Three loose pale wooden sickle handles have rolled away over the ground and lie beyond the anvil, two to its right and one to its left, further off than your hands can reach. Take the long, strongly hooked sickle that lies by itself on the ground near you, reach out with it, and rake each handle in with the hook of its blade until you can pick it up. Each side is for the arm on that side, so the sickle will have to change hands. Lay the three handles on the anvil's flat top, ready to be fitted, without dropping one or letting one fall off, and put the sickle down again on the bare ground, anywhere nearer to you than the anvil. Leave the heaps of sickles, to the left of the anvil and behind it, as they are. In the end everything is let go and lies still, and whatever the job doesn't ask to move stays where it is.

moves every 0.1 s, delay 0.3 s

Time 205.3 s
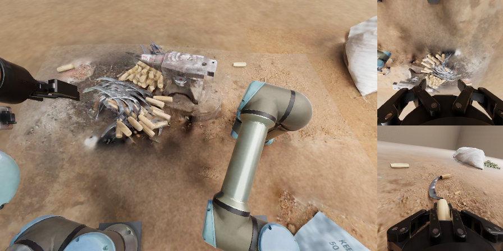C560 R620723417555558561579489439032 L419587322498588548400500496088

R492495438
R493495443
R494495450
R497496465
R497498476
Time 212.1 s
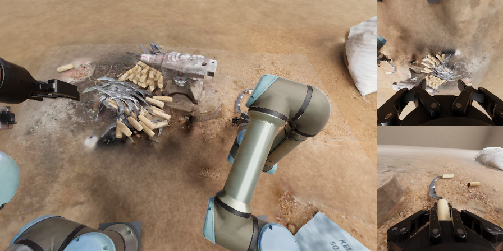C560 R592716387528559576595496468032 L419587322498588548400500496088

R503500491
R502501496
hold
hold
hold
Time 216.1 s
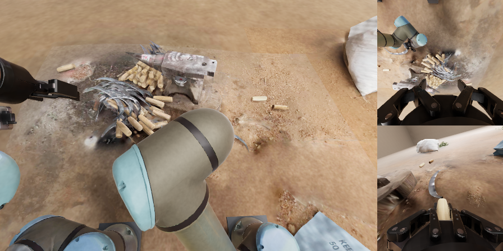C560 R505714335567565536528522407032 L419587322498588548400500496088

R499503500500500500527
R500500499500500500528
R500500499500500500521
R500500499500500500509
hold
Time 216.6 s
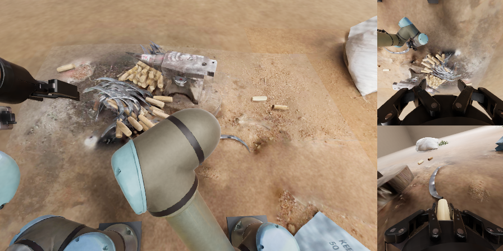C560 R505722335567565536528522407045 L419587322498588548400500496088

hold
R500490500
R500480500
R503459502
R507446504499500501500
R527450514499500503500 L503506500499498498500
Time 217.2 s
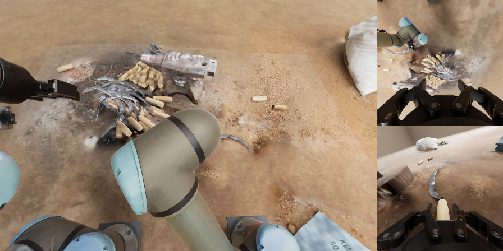C560 R505720334567565536528522407060 L419587322498588548400500496088

R545465522498501505500 L507511500498496496500
R563481530497501506500 L516527501494491491500
R566484533496501506500 L524538502492488487500
R569488534496500507500 L532554503489483482500
R569487534497500507500 L537560503488480480500
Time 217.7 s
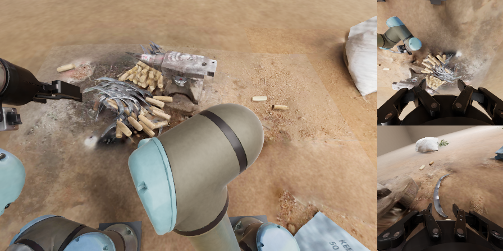C560 R516702340565568534527522406060 L421590322500589546400503493088

R569489535497501507500 L539565503486478479500
R568490537497501506500 L540564503486479479500
R565492540496501507500 L540565503487479478500
R564493542496500507500 L540565504487478478500
R561496545496501508500 L539565503486478478500
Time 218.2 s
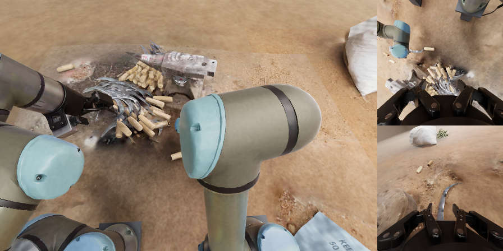C560 R547696356557577529524519405060 L436614323515594531412527462088

R560499546496501507500 L539564503486478479500
R557504549496501508500 L539564503486479478500
R556506550496500508500 L540564503487478478500
R553509554496500508500 L539565503486479478500
R551511555495501508500 L539564503486478479500
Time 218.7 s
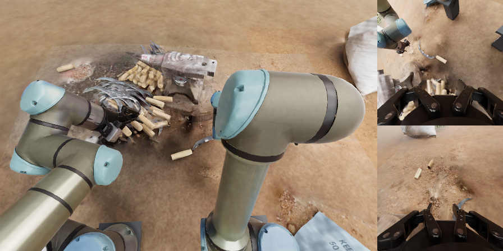C560 R576695376548585523521515403060 L454644325539590521443541429088

R549514558495501508500 L539565503486479479500
R548516559495501509500 L540565503486478478500
R546517561496500509500 L539565503486479478500
R546517561495501509500 L539564503486478478500
R546517560495501508500 L535557502488481481500
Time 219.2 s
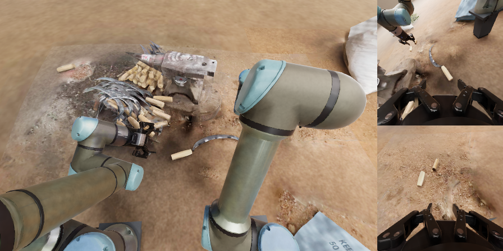C560 R599699401537592517518510402060 L472673327561576521486537408088

R547518560495501509500 L531551502489483483500
R542517554496500508500 L520535502492489489500
R538514549496500507500 L514524501494493492500
R525511533497500505500 L506509501498497497500
R517508522498501503500 L503505500
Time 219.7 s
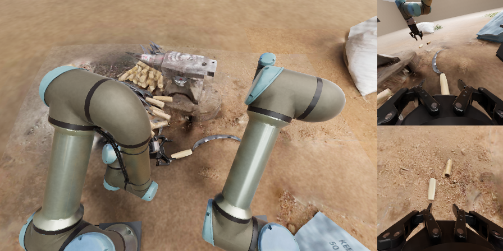C560 R620707429524597509516506401060 L488699329575559529524517404088

R507504509
R504502504
R501501499
hold
hold
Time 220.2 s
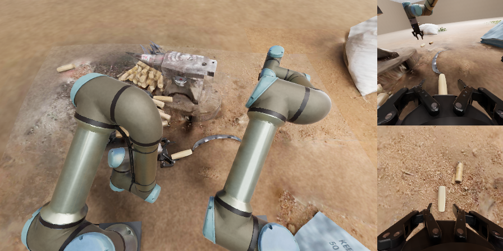C560 R629710442518598506515503401060 L491703329576557531529513405088

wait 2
R503508500 L503504501
R505515500 L506508502
R510533501500501501500 L515520506500499501500
R514544503 L521528508
R514549503500502501500 L528536510500498501500
R511543503 L528537510
R506529502 L524533509500499501500
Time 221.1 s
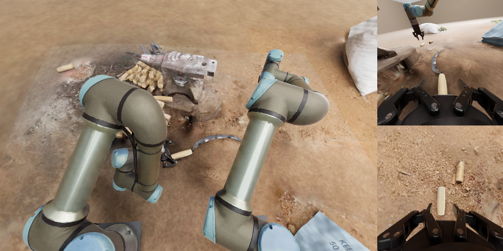C560 R632718442518598505514503401060 L494708330576557531530513405088

R503519501 L518527507
R500507501500500500460 L510516504
R500502501500500500460 L506511503
R500499501500500500460 L502504502500500500491
R500500500500500500460 L501502501500500500491
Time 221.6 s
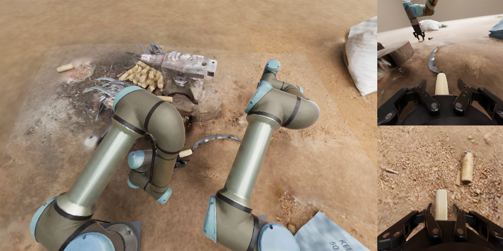C560 R636733442517598505513503401059 L505722334574558532531513406088

R500500500500500500467 L499500500499500500473
R500500500500500500467 L499500500500500500482
R500500500500500500467 L499500500500500500460
L500499500500500500460
L500500500500500500460
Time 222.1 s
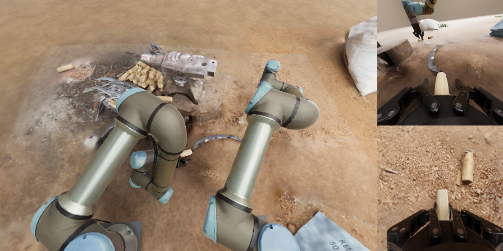C560 R636733442517598505513503401032 L505724335574559532531513406070

L500500500500500500460
L500500500500500500468
L500500500500500500468
L500500500500500500468
R499492500 L500493500500500498490
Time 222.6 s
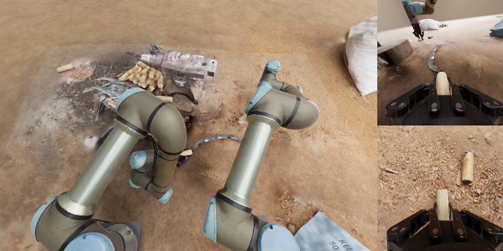C560 R636733442517598505513503401032 L505724334574559532531513406033

R498484500 L499487499499500497490
R495464499 L498469498498500492490
R492449500500499499490 L497455497498500488490
R481437497500495499490 L491440496498500485490
R473435496501492498490 L486435495497500486490
R464433493501490498490 L474434495498498490490
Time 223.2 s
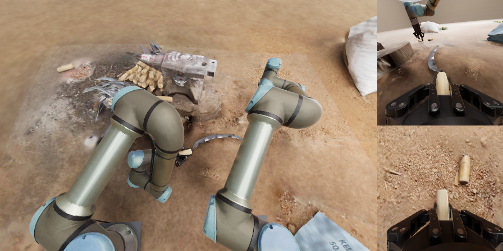C560 R635726442517598505512502401032 L505718334578555531531509405033

R461433494501489497490 L466437494498497494490
R459433493501489497490 L456439494499496498490
R459433492501488498490 L452439494500497500490
R459433492501489498490 L448443495501495501490
R459433492501488498490 L446446496500494501490
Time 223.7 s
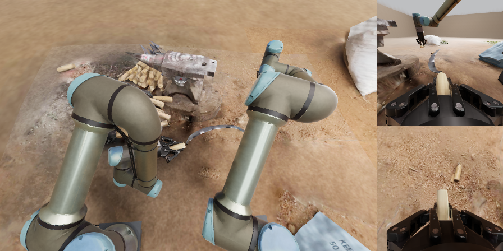C560 R621698439519598507525502403032 L494690331585542531535500406033

R459434492501489497490 L443454500500492501490
R460434491501488498490 L440458504500490501490
R458434492501489498490 L437467509500487501490
R458435492501488498490 L434471511500486500490
R454441493501489497490 L430480516500484500490
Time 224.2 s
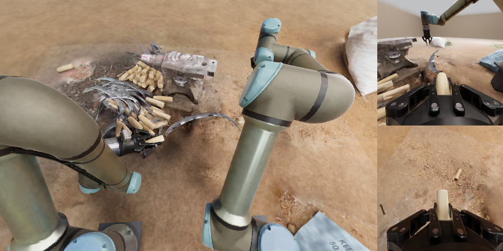C560 R603668435521597512542502409032 L470666329581544539543500410033

R453446494501488497490 L427483519500482500490
R448455496501489497490 L426488521500480501490
R446459497501488498490 L425489522500480501490
R440468499501489498490 L425491522500480501490
R438473500501488498490 L425490522500480500490
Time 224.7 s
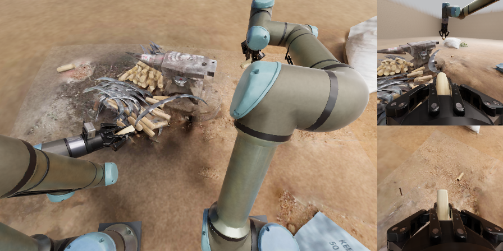C560 R583643431522596517558501418032 L438655336569545557564499424033

R433482501501489497490 L425490522500480500490
R431487502501488497490 L424490522500479500490
R427494503501489498490 L424491522499479501490
R425500505500489498490 L424491521499480501490
R424504505500489498490 L424492523499481500490
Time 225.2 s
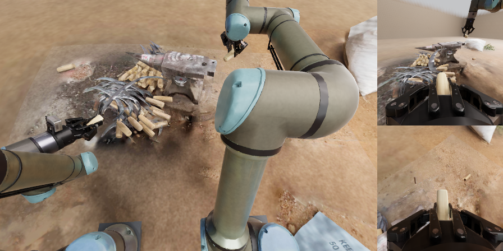C560 R556631431522595522572499430032 L404651346547545576585499448033

R423504505500488497490 L425493523500481500490
R432504504501489498490 L427496525500482500490
R440503504501491498490 L429499526500483500490
R460502503501494499490 L432503530500485499490
R471501502500496499490 L434505532499486498490
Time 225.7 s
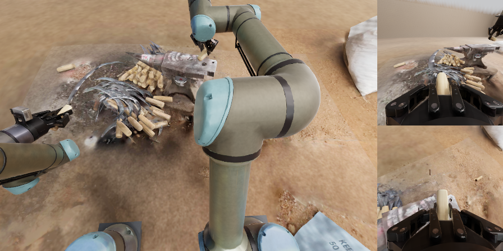C560 R522631433521594526583497444032 L369648356520547586597500477033

R488500500 L436509535499488498490
R493500500 L438511537499489497490
L441516540500490497490
L443518542499491497490
L445523544499493497490
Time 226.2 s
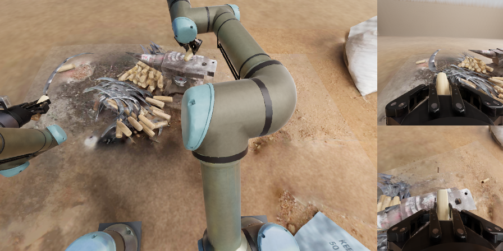C560 R507632434521594528587496450032 L339650370502547588600497500033

L447525546499495496490
L449528549500496495490
L451530550500497495490
L451531551500498495490
L451531551499498496490
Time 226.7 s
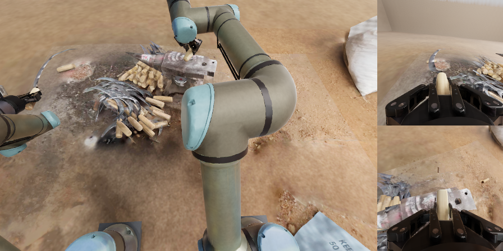C560 R507632434521594528587496450032 L313660390494549587599492511033

L452531551499498495490
L452531551499497495490
L457529546500498495490
L461525541500498497490
L474517527
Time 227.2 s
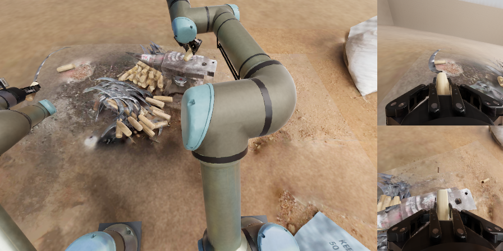C560 R507632434521594528587496451032 L291674414494550587598484515033

L482511518500499498490
L492505507
L496502503
hold
hold
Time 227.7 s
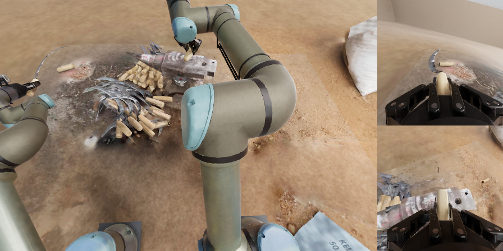C560 R507632434521594528587496451032 L278683429495550586596480518033

L499497500
L499497500
L499497500
L499498500
L499498500
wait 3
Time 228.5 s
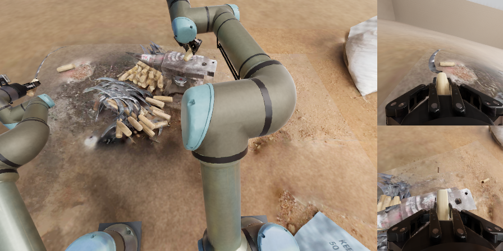C560 R507632434521594528587496451032 L277684429495550586596479518033

R501507500 L500504499
R502514500 L500510499499500500490
R502524500 L501524498497500499490
R503529501 L501537498495500498490
R503524501 L501540490495502498490
R502515500 L500538483495504498490
R501506500500500500521 L498524466497509498490
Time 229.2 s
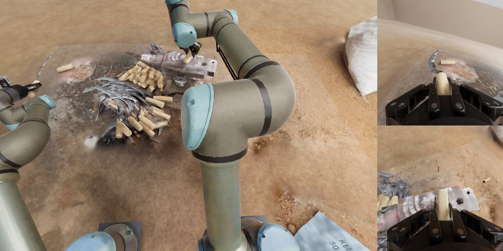C560 R507637434521594529587496451032 L277689428495552585596479518033

R501503500500500500521 L495515455499512498490
R501501500500500500521 L501504445500512498490
R501501500500500500515 L506498445501510498490
L517496445501507499490
L521496446502505499490
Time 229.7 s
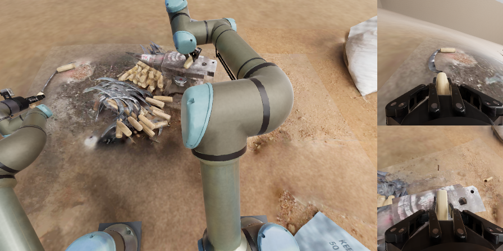C560 R507642434521594529587496451044 L276701415507556582597477508033

L527499447
L527500448502501500490
L529504449503500501490
L530505450505500502490
L530509451505500502490
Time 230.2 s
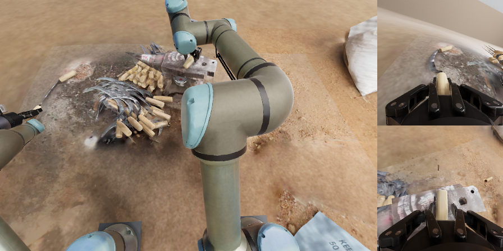C560 R507643434521594529587496451053 L285702390515555582597474499033

L530512452506500503490
L529515453506500503490
L529517454507500504490
L526519458506500503490
L523518463505499503490
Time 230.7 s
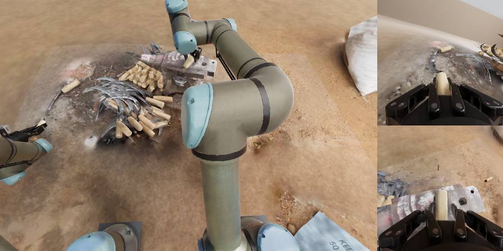C560 R508643434521594529587496451053 L299706367514549586597477497033

L516513475504499502490
L511509483
L505505493
L503502496
hold
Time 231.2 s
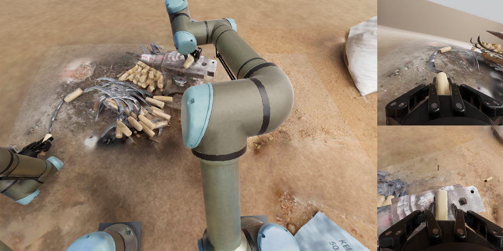C560 R508643434521594529587496451053 L309712351511542590598483497033

hold
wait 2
R499491499 L498494505
R498483497 L495488509
R501466495500501500500 L493470507
R504456494 L493456500
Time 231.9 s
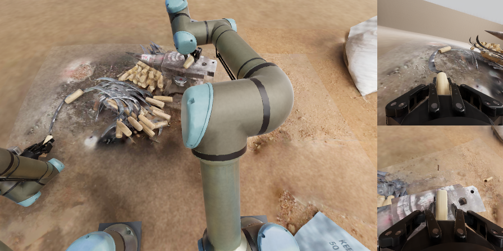C560 R508643434521594529587496451053 L310713350511542590598482497033

R528464494500505501508 L496442486
R551480496500509501508 L499438476500501501490
R571496496500512502508 L497437465498504502490
R575501497500512501500 L493439462497508504490
R579505497500513501500 L486444455494513507490
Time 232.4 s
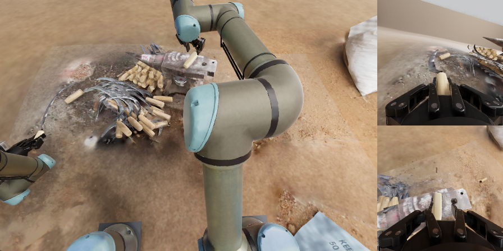C560 R513630432521594527585496447057 L308697349511542590598482496033

R578506497500513501500 L483448451492517509490
R577510497500513502500 L480452448491519510490
R548507498500508501500 L486467466494513506490
R547509498500509501500 L485468465494514507490
R552515498500510501500 L486471461493516507490
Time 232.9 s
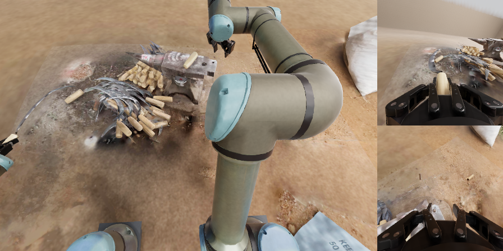C560 R548632430524594522573497432061 L303672329522551583597490480033

R572525497500513501500 L483462450492521510490
R567532498499513501500 L493478457494520508490
R566538497499513501500 L499487461495520507490
R564544497499513502500 L509502468498519506490
R562548497500513502500 L514511472499519505490
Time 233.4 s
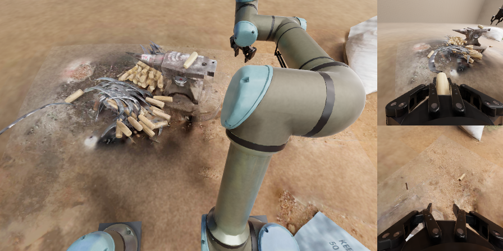C560 R575639430526595518561499420061 L297657310537563569589497455033

R560553498499513502500 L524527480501518503490
R559554498499513501500 L529537484502518501490
R559555497499513501500 L538550490504517499490
R560553498500513501500 L542557493505517498490
R560554498500513501500 L546562496506517498490
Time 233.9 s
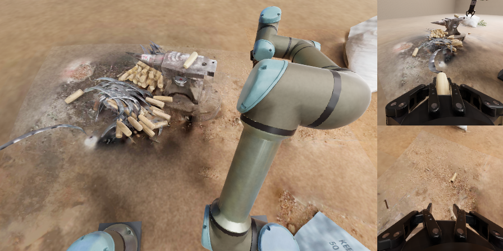C560 R604659428527596512543499410061 L303661297550568554572503431033

R560554498500513502500 L545561496506517498490
R559554498499514502500 L539561496505514498490
R559554498499514502500 L533561497504512498490
R558555498499513501500 L523561498503508499490
R559555497500513501500 L518560498502507499490
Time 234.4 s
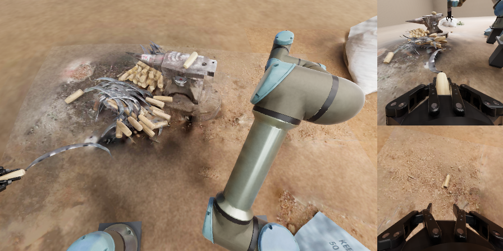C560 R631684427526596506523499403061 L322687294565562544551508414033

R554549498500512501500 L509560498500503500490
R549544498500511501500 L505560499
R533531498499507501500 L501556500
R522522498499505501500 L501551500
R508510499 L500535500
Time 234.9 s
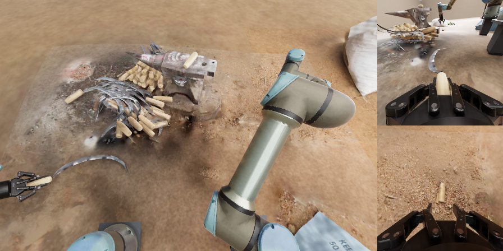C560 R657707426525597500503499400061 L331714294570560539541511410033

R504505500 L500523500
L500509500500500500528
L500504500500500500528
L500500500500500500528
L500500500500500500519
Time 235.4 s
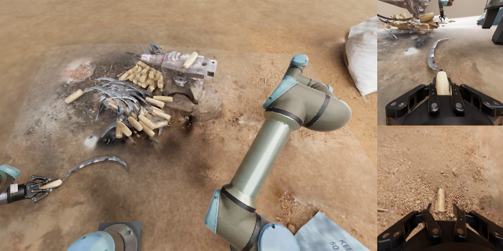C560 R665714426524597498497498400061 L331731294570560539542511410033

L500500500500500500507
hold
hold
R502507500 L500491500
R505514500 L500482500
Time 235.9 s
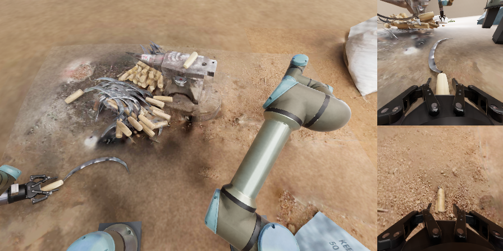C560 R665714426524597498497498400061 L331732294570560539542511410060

R512532500500502499500 L500460503
R518544499500503499500 L499447505
R518548499500503500500 L496442523499499501500
R515542499 L494449537498498503500
R509528500 L491457555497496504500
R505518499 L489460561497496505500
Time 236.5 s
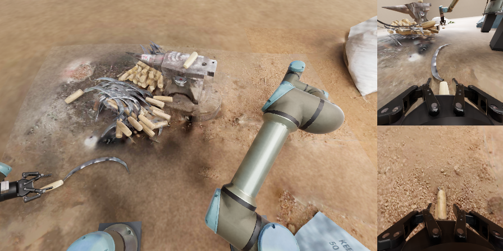C560 R669726426524597497495498400061 L330717295570560539542511410060

R502506499500501499460 L489463566496496505500
R501502499500501499460 L489463565496496506500
R501500500500501500460 L489463565496495506500
R500500500500500500460 L489463565497495506500
R500500500500500500468 L490467566496495506500
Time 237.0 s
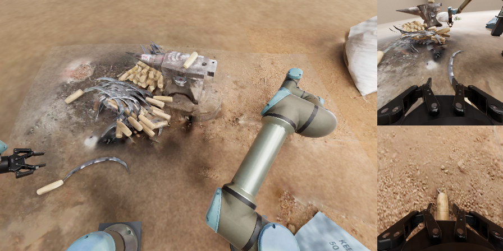C560 R672736426524597497493498400053 L326698320563566540546509412060

R500500499500500500468 L490471566496495506500
R500500499500500500468 L491478568495495506500
L492484568495494507500
L493493569494494508500
L493497570494493508500
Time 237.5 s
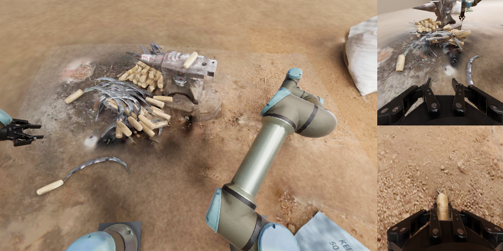C560 R672736426524597497493499400032 L321683350553574540552508415060

L494504572494493509500
L495509572493492509500
L496514572493491510500
L496516573493491510500
L497515565494492509500
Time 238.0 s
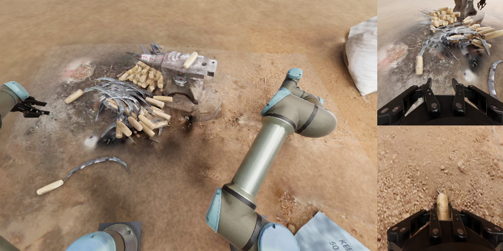C560 R672736426524597497493499400032 L318681382539584538560508420060

L497514557494494508500
L498510538495495505500
L499508526497497503500
L500504510
L501503504
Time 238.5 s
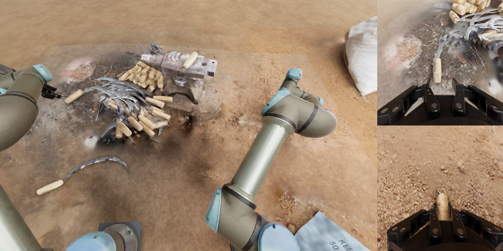C560 R672736426524597497493499400032 L316686412522592533568510427060

L501502499
hold
hold
hold
R499491499 L502506503
